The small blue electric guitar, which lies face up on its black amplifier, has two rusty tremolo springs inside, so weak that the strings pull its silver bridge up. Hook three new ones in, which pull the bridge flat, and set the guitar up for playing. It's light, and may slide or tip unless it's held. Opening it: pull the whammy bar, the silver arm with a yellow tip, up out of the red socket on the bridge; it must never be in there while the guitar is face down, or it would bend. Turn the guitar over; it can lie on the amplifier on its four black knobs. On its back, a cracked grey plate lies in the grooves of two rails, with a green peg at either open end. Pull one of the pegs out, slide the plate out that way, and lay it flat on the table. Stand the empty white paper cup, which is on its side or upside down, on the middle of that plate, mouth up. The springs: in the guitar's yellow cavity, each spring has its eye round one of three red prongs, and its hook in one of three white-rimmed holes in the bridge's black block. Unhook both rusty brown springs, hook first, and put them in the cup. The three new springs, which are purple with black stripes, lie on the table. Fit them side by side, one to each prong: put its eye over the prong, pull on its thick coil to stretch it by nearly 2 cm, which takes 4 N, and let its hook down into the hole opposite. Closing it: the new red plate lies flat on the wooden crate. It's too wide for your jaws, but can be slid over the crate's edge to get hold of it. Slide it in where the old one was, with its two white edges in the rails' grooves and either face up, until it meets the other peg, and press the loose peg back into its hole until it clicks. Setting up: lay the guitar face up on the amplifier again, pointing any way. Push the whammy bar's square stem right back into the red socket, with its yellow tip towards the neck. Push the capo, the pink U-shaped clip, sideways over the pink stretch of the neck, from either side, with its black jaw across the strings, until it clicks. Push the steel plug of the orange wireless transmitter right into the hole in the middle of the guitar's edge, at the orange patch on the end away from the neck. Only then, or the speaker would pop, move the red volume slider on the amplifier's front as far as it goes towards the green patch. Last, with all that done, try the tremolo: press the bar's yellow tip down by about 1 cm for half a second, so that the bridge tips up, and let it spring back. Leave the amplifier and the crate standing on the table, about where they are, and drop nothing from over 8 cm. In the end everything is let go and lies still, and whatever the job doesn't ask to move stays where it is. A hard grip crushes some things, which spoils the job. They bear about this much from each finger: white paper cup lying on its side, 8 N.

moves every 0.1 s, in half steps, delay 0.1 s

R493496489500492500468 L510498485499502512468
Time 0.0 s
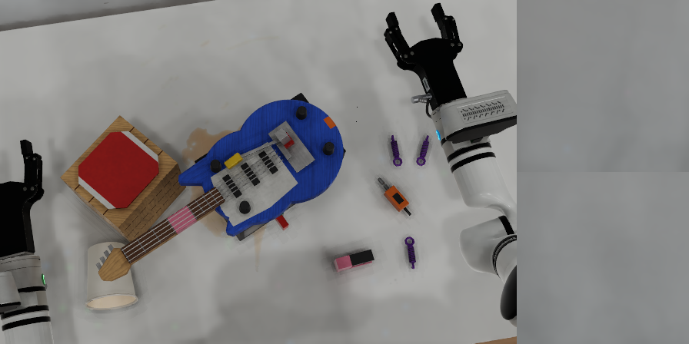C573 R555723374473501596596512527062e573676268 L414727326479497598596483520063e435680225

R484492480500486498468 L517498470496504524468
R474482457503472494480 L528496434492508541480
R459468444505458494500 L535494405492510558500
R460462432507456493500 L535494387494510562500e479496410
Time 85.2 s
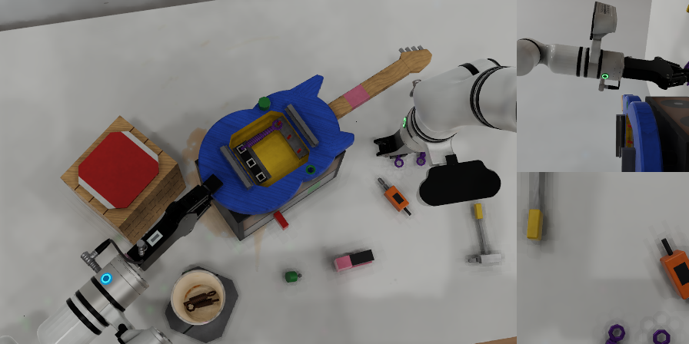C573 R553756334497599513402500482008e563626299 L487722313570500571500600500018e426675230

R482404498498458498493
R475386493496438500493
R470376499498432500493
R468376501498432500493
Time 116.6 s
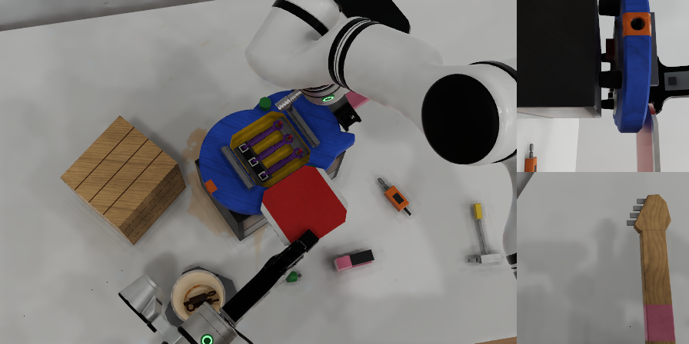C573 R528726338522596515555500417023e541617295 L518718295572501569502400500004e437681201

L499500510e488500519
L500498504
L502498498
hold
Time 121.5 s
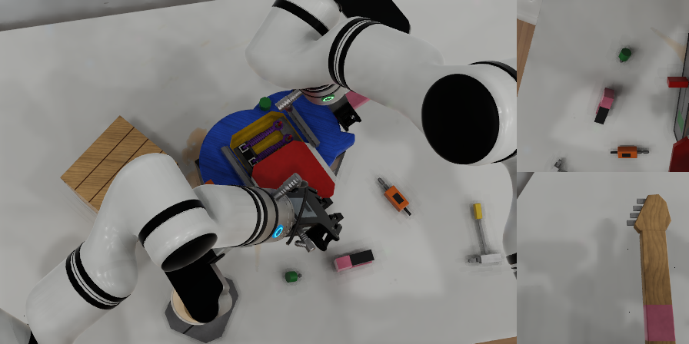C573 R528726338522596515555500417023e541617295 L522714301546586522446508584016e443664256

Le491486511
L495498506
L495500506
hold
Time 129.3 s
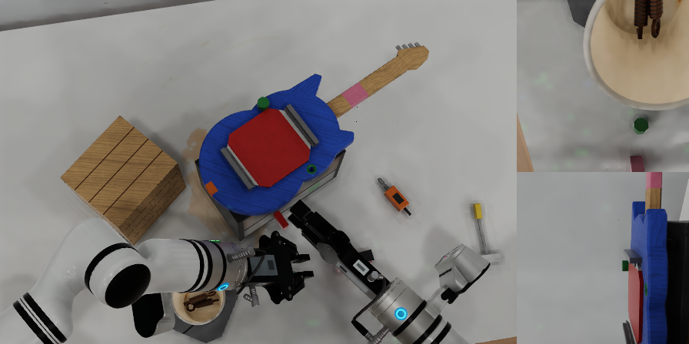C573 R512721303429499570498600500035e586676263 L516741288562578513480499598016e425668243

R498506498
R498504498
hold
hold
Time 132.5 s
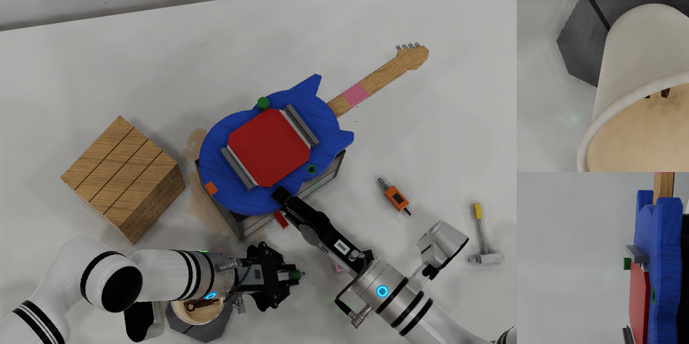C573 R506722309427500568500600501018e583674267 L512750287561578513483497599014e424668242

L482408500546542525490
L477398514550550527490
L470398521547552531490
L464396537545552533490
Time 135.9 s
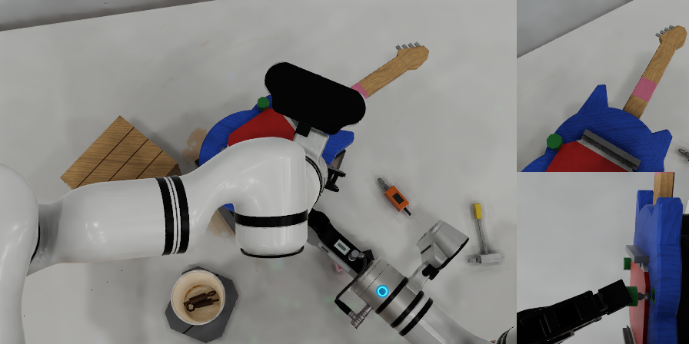C573 R506722309427500568500600501018e583674267 L517715317518590539591500458014e453623275

L502510498
L502512500
L500514500
L500512498
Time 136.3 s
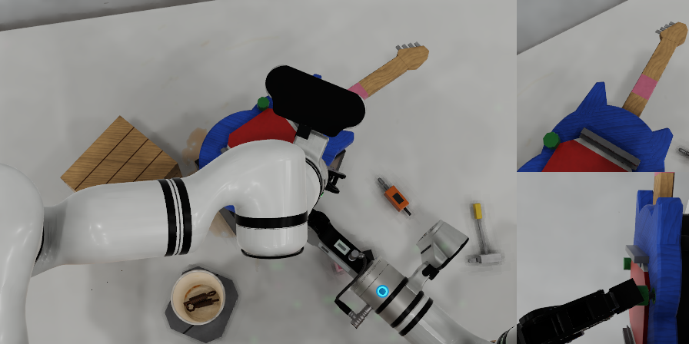C573 R506722309427500568500600501018e583674267 L517717317518590539591500458014e453624275

L500508496
L499508494
L499506494
L498506496
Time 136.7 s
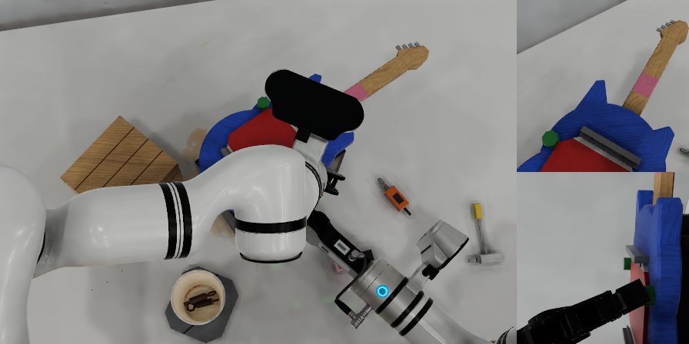C573 R506722309427500568500600501018e583674267 L517718317518590539591500458014e453625275

L498506496
L499506494
L499506494
L498506496
L498506496
L499506494
L499506494
L498506496
L498506496
L499506494
L499506494
L498506496498500502514
L498506496498500502512
L499504494498500502508
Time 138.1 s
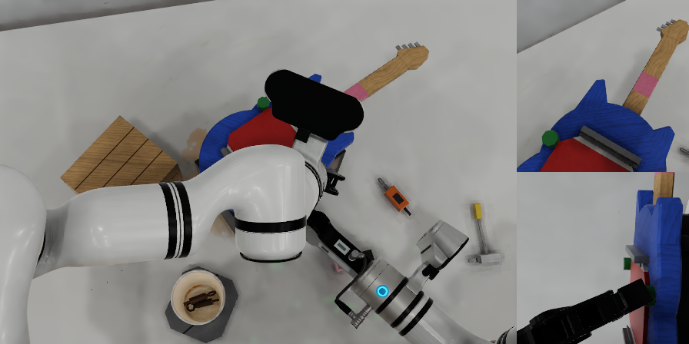C573 R506722309427500568500600501018e583674267 L517718317518590539591500458019e453625275

L498504498
L498504498
L498504498
L496488498
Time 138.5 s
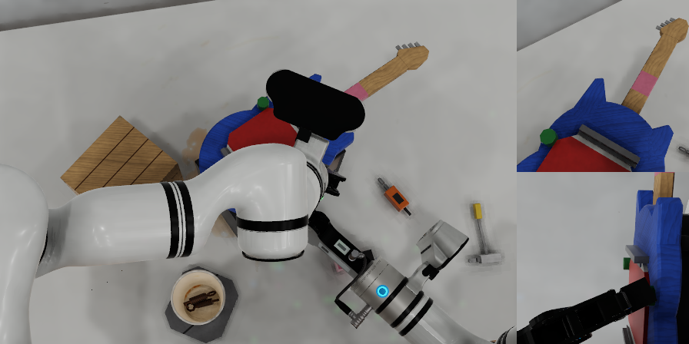C573 R506722309427500568500600501018e583674267 L517718317518591538591500458023e453624275

L496474498
L470460499
L442456498502500502500
L401464504504498504500
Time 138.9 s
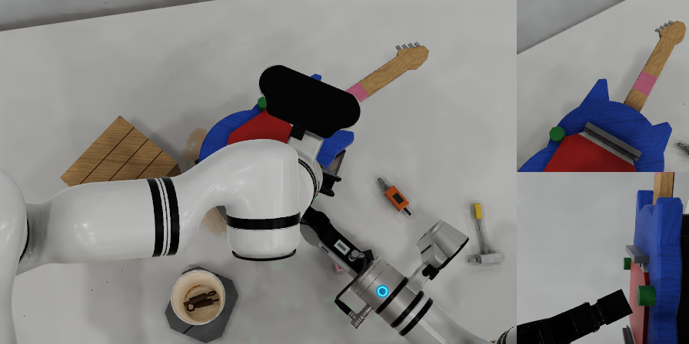C573 R506722309427500568500600501018e583674267 L513713315518591538591500458023e449621274

L383468505504498504500
R500488500 L369476507504496504500
R500474500 L371482508504494504500
R504462504515504487490 L369484505504494504500
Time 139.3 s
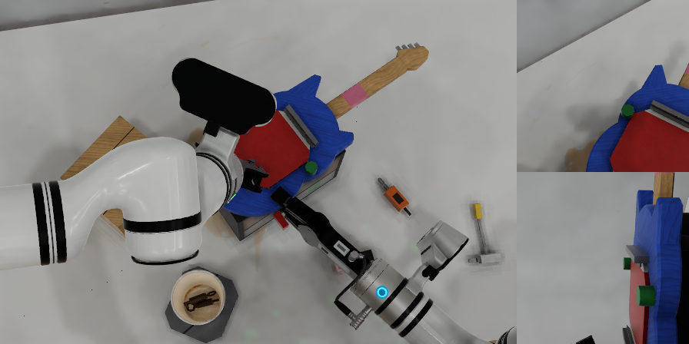C573 R506721308426501568501600500018e584674268 L491708315515591540591504458023e430615270

R509458511533508473490 L371482506506496505500
R513462513551510453490 L369482505504494504500
R517466514567512434490 L369482503504494504500
R519468514567514430490 L369482503504494502500
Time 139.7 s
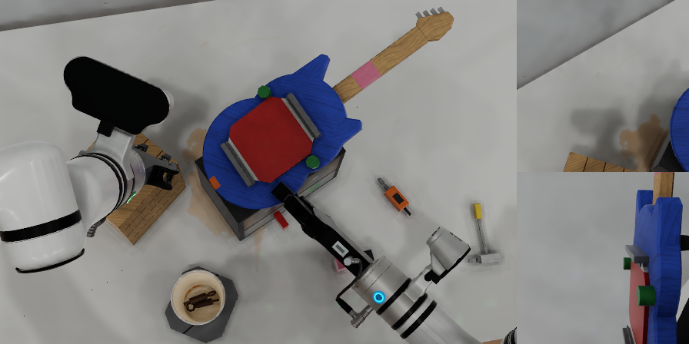C573 R507715309430501572532590530018e586671271 L465704316511590542591508460023e413610258

R517470512567514428490 L371484502504494504500
R517476512565514426490 L387486501504492504500e462466436
R515480512563514426490 L405486501502494502500e473470447
R513486507560512423490 L439486504
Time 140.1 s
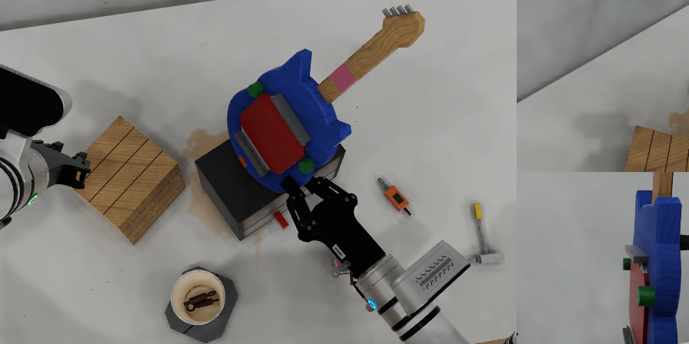C573 R511711312439501579575531558018e585671272 L442702316507589544592511462023e402604245

R513490507558512421490 L464492502
R513496509556512421490 L490496501
R511500509554514419490 L498498502
R513512509552514417490
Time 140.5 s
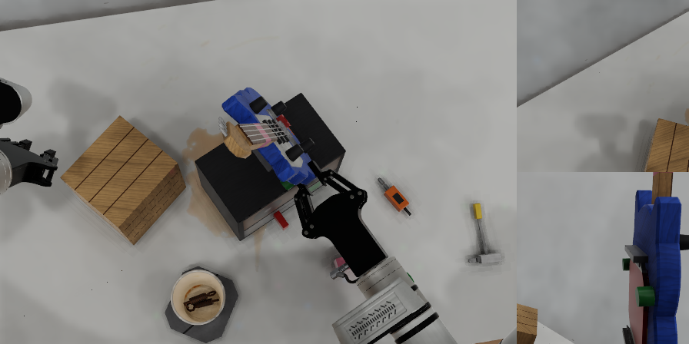C573 R515711314447502585575455548018e581672272 L435701316507589545592511463023e400602241

R511520507550512416490
R511522507548512416490
R514522505546512418490
R510522505534510435490e487518471
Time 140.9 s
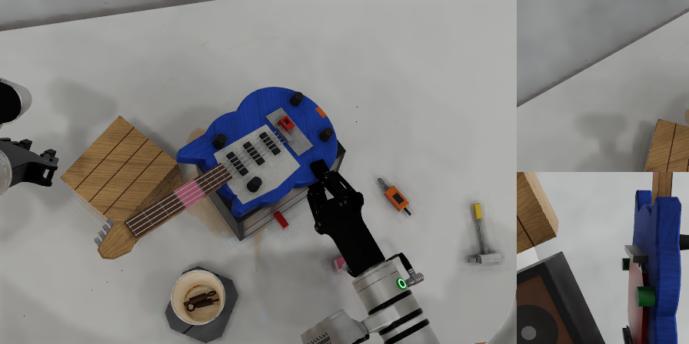C573 R518716316455501589528405515018e576675269 L435701316507589545592511463023e400602241

R508518505525508452490e495516471
R504518500512504475490
R502518498
R498510498
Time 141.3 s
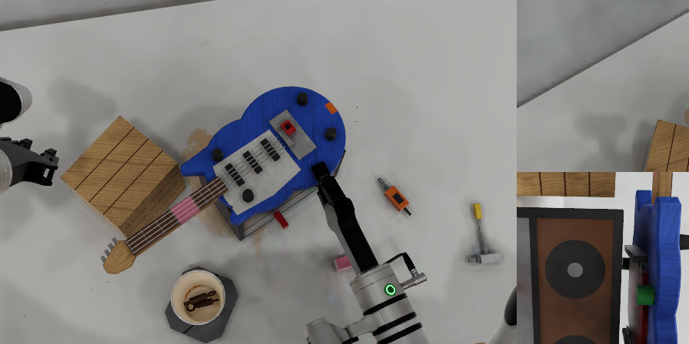C573 R519721317459501591498400500018e574678265 L435701316507589545592511463023e400602241

hold
hold
hold
hold
hold
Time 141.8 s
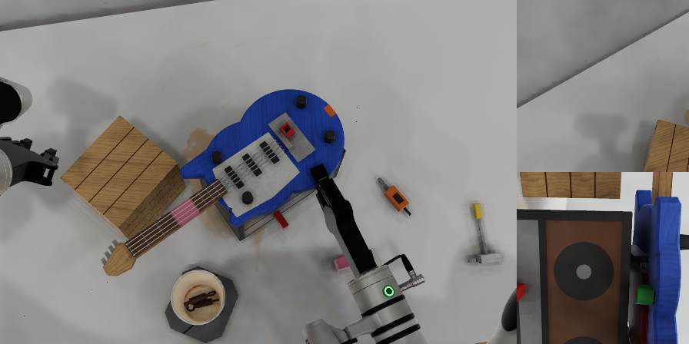C573 R519722316459501591498400500018e573679263 L435701316507589545592511463023e400602241

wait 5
R500504500500502502490
R500506498500504502490
R498510498500504500490
R498512498500504502490
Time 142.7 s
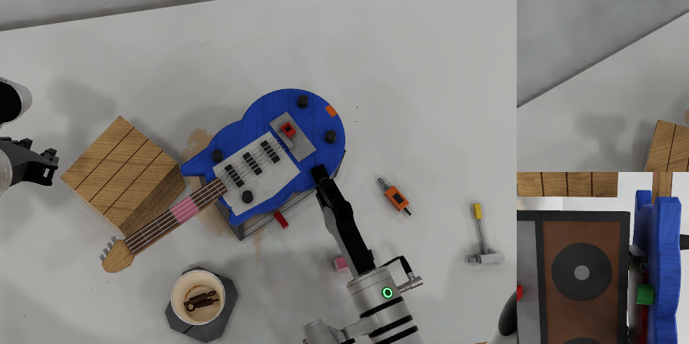C573 R519722316461499592500400499018e572680262 L435701316507589545592511463023e400602241

R498510498
R498506498
hold
hold
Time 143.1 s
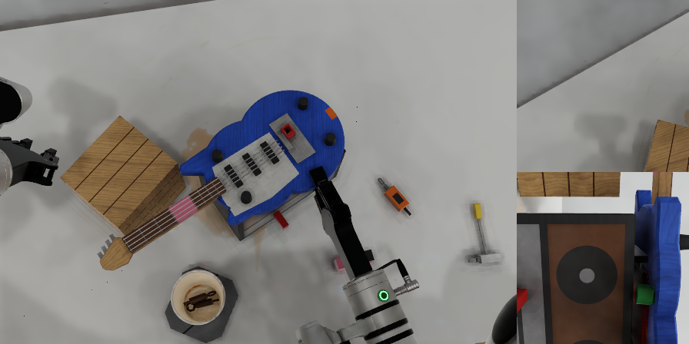C573 R519723316462499593501400499018e571681260 L435701316507589545592511463023e400602241

hold
R500502500498500498517 L500500500502500500513
R500502500498500498517 L500500500502500500513
R502502502500500500514 L498500500500500500508
R502504502
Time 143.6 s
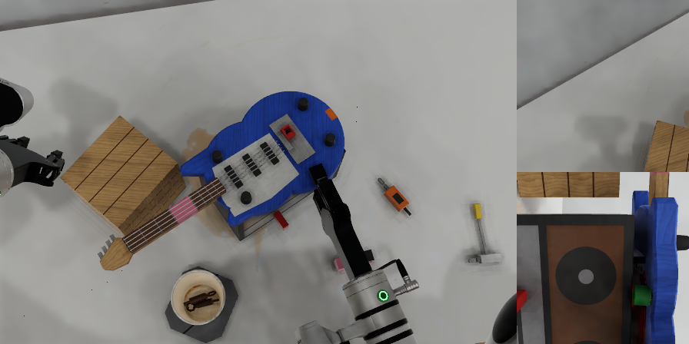C573 R519722316462499593501400499032e571680260 L436701316507589545592512463035e400603241

R500504498
R498504498
hold
R506502484 L515504489500508498500
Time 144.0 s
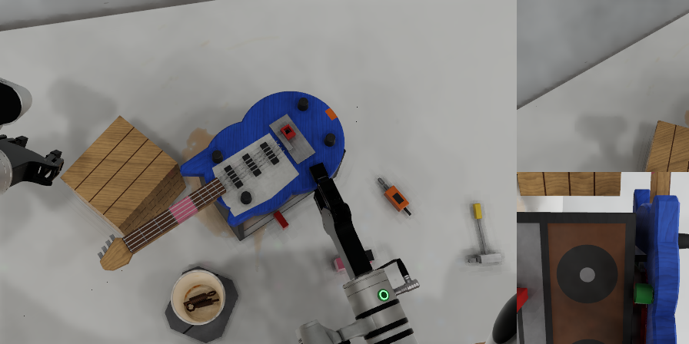C573 R519723316462499593501400499033e571681260 L435701316507589545592512463036e400603240

R513500469 L530510481501516494500
R528504457494498499500 L558522461503532486500
R541508452488496501500 L580530445506546478500
R572516465472494501500 L589536436508548475500
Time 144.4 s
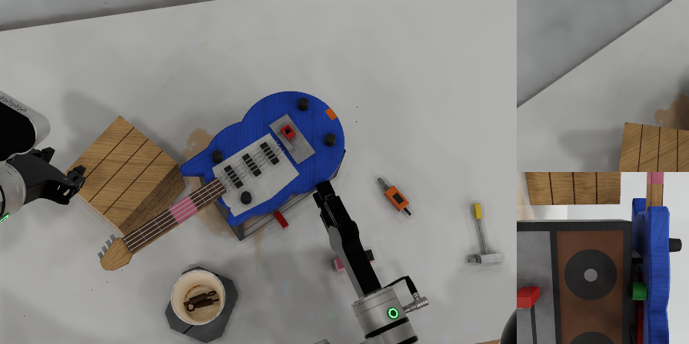C573 R522724309461502592501400503033e575680259 L445703311522587545583508445036e398605237

R591522477460490502500e610446547 L587538436508544475500
R606522488456488500500e613424557 L578542441508536477500
R610526489452488497500 L565542454508526479500
R607526492452490495500 L539536470503516486500
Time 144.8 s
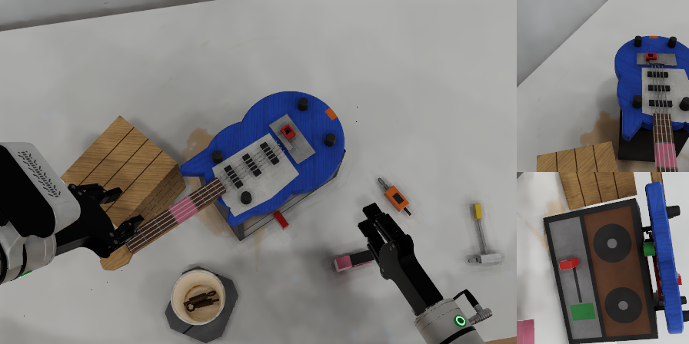C573 R539729302453528584503406533033e592670267 L462710300548578541561504421036e393616230

R607524494452492495500 L524526478499508490500
R607522492452492493500 L513512491501504494500
R607520492453492491500 L505508492
R605520492453494491500 L502502500
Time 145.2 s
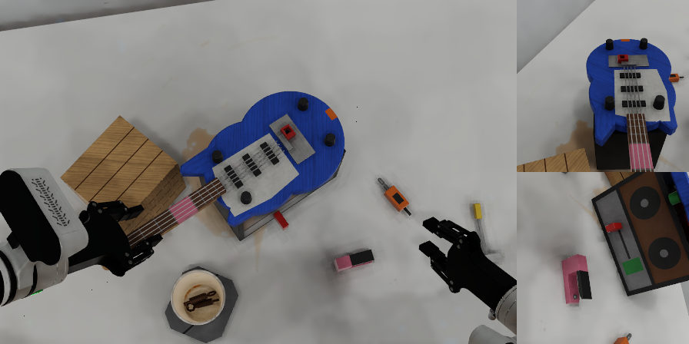C573 R559736297449558563499426567033e603649279 L466714297555574538556502417036e392625226

R605520494453494491500
R605522496453494489500
R603522498455494488500
R587518496461496488500
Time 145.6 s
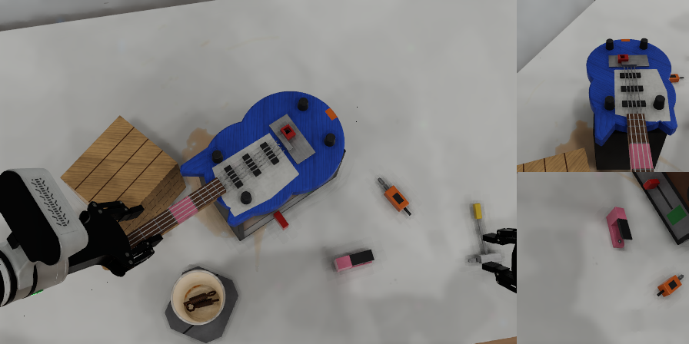C573 R581742293452580535496458591033e602633287 L466714297555574538556502417036e392626226

R575518495467494489500
R546512498478494494500
R524508500488494495500
R508504499494498497500
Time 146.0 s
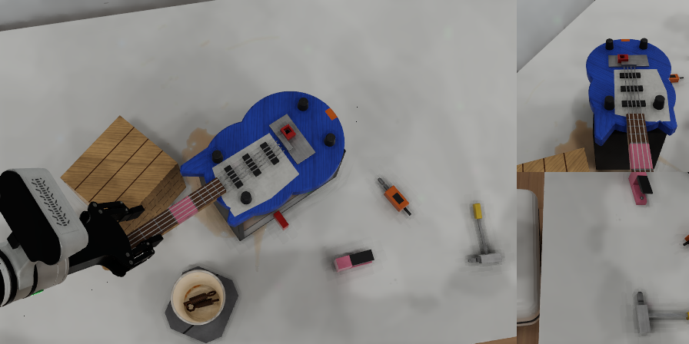C573 R595745291457589516493479597033e599631289 L466714297555574538556502417036e392626226

hold
hold
hold
R486506503500498502495 L500510500498498500500
R472512503500496502495 L500520498
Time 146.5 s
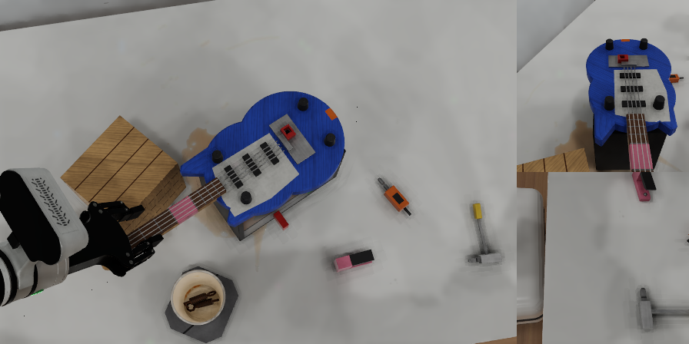C573 R595746291457589514492481598033e598631290 L466715297555574538556501417036e392626226

R455520508502494502500 L500530498
R445526507502494502500 L500536498
R459530506 L500530496
R480534504 L502522496
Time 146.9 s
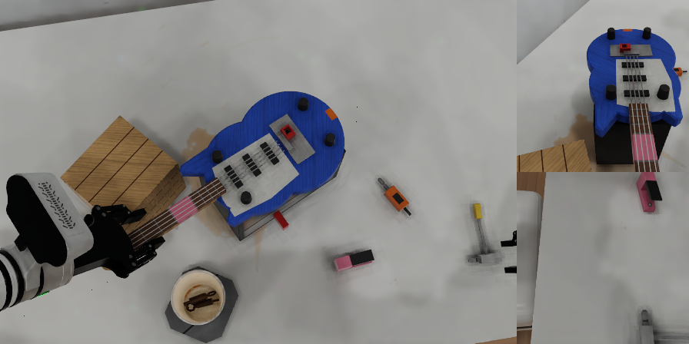C573 R587750293456589513489479597029e595633291 L466720297555574538556501417036e393630227

R495534506 L500512498
R498534502 L500506498
R498526502
R498518500
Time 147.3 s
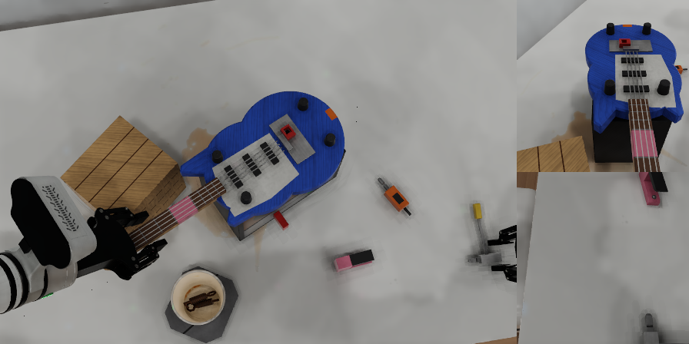C573 R586756294455589513488479597029e594638291 L466722297555574538556501417036e393632227

R500508500
hold
hold
hold
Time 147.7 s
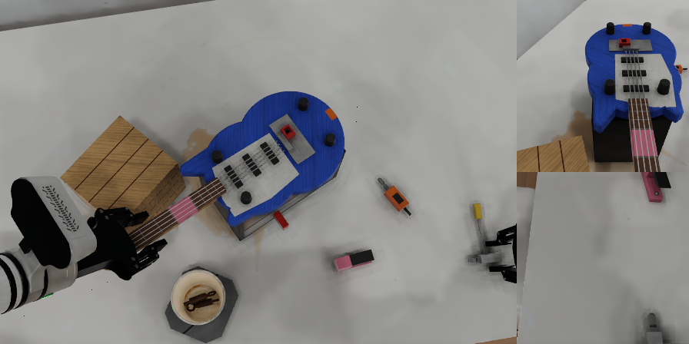C573 R585757294455588513488480597029e594640290 L466722297555574538556501417036e393632227

R500502498500500500471 L498500498498500500464
R500502498500500500471 L498500498498500500464
R500502500500500500484 L500498500500500500478
R500500500500500500490 L500498500500500500478
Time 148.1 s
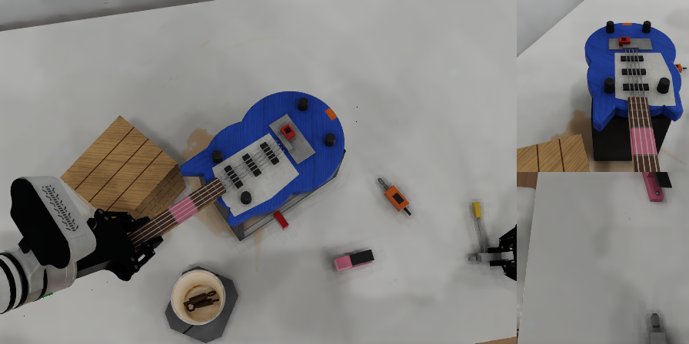C573 R585758294455589513488480597011e594640290 L466722296555575538556500417023e393632227

R500500500500500500490 L500500500500500500478
R500500500500500500490
R500486500
R500474500
R491458507496514504490
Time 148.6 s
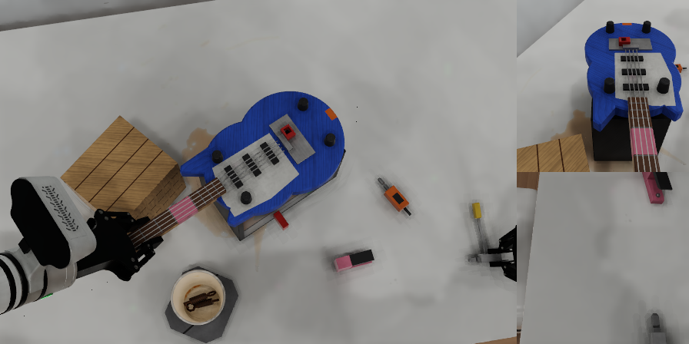C573 R585756294455589513488480597011e594639291 L466722296555575538556500417023e393632227

R481452512491530507490
R460446522480560516490
R443444529471584525490
R432440534469588531490
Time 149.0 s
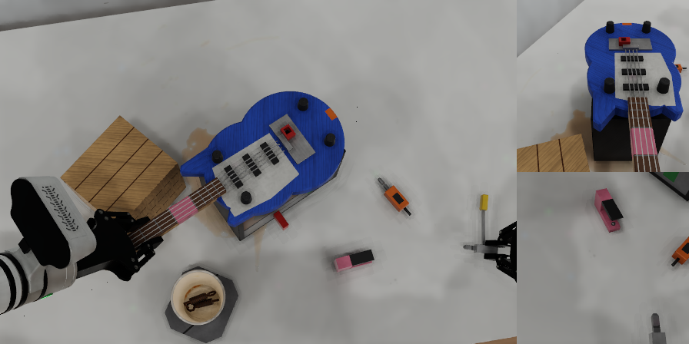C573 R579748295453587517524493597011e593631293 L466722296555575538556500417023e393632227

R437440532466588535490
R434438534466586539490
R435438532464584541490
R437438532462582542490
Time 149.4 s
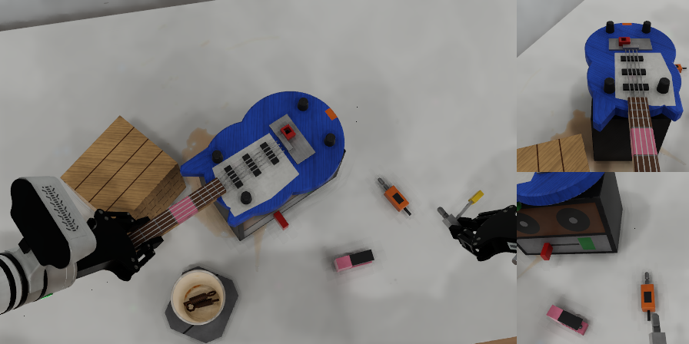C573 R566736301446579528575530558011e592623294 L466722296555575538556500417023e393632227

R437440530462582544490
R437440528459580546490
R435440526457578548490
R437436528457574550490
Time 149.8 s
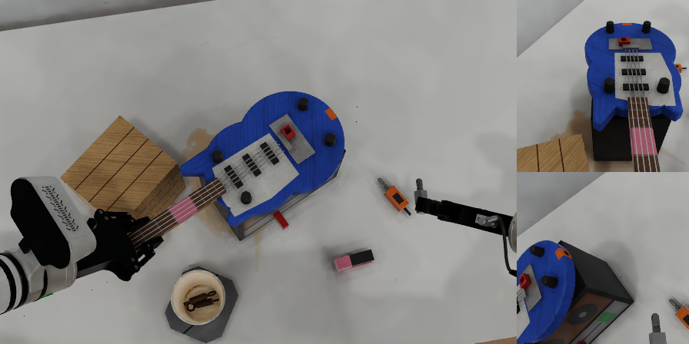C573 R552725306442571539575566492011e593617293 L466722296555575538556500417023e393632227

R439436526455572554490
R441434530454568558490
R441432528454564562490
R441440532454562562490
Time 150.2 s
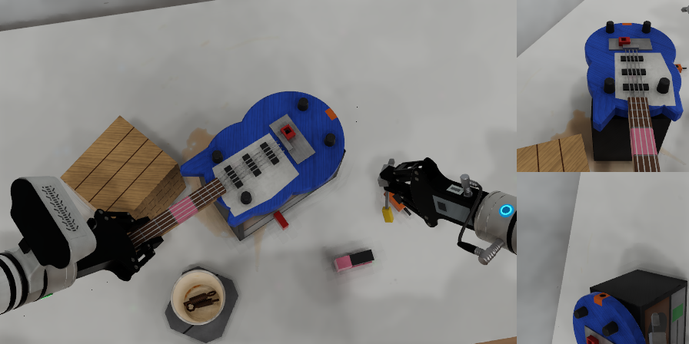C573 R538712312437561548523574437011e594613292 L466722296555575538556500417023e393632227

R438448534454562564490
R434464538456562562490
R430482535454564562490
R429504531458562558490
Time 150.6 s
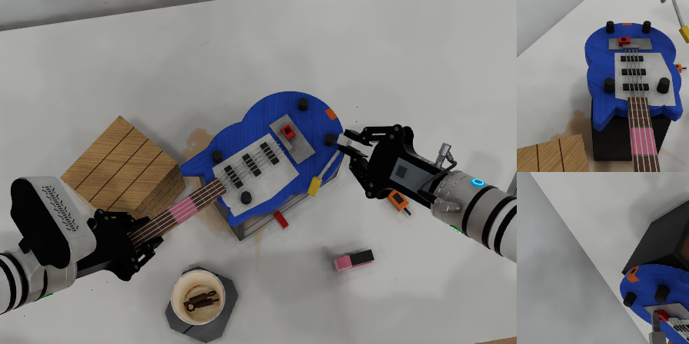C573 R525702321437548560458544421011e594617292 L466722296555575538556500417023e393632227

R429520529465560553490
R442530518474546540490
R455532510481534530490
R478528504490518515490
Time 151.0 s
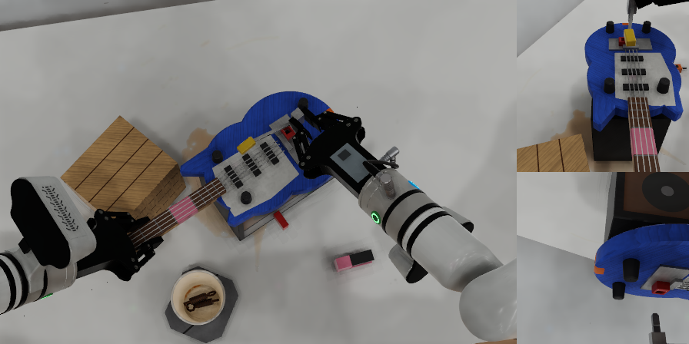C573 R512704328447542573421506439011e587635294 L466722296555575538556500417023e393632227

R490526497498504504490
R500514500
hold
hold
